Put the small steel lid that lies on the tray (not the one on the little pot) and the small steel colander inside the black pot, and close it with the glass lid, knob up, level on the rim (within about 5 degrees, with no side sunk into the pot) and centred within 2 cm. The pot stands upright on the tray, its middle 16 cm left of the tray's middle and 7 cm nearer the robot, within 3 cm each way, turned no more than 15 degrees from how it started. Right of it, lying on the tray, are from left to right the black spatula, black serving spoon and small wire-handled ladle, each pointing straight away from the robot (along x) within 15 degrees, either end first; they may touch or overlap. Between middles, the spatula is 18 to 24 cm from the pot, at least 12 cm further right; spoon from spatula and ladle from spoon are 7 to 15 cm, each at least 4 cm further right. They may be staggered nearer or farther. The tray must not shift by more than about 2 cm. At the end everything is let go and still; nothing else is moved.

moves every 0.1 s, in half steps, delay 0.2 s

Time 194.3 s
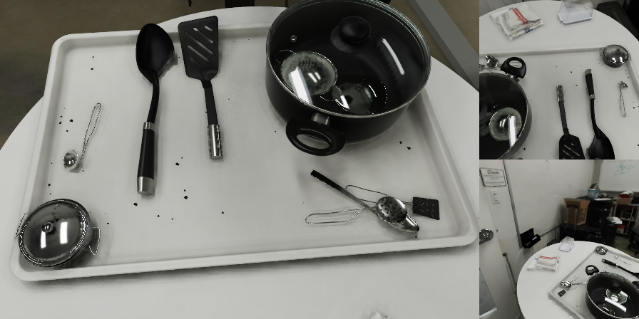C563 R487561380502565424400501498074

R500506504
R499504502
hold
hold
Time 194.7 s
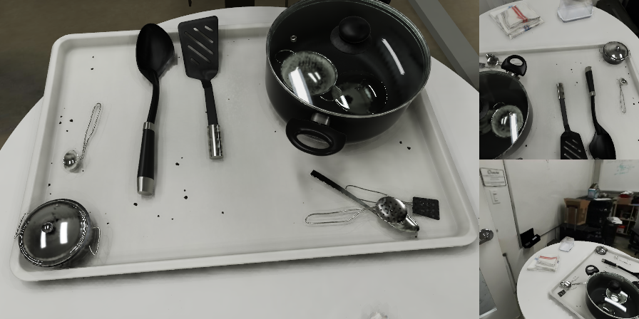C563 R487561382502567425400501499074

hold
hold
hold
hold
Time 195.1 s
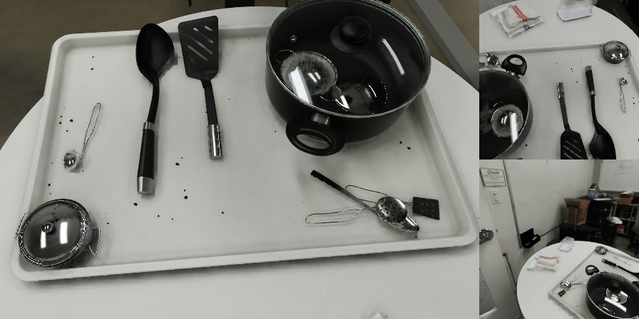C563 R487561382502567425400501499074

hold
hold
hold
hold
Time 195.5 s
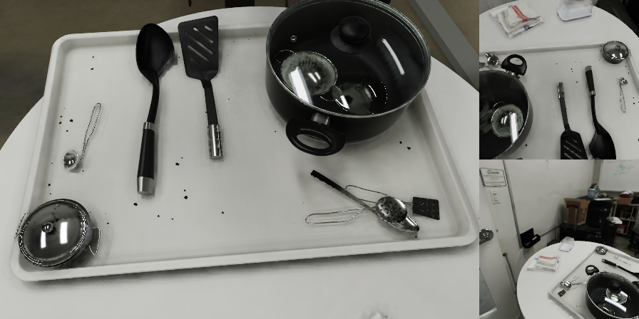C563 R487561382502567425400501499074

hold
hold
hold
hold
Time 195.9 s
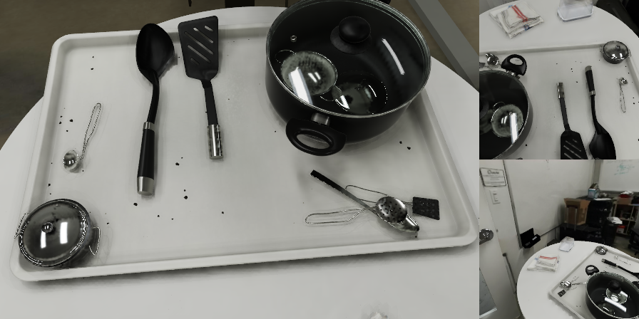C563 R487561382502567425400501499074

done
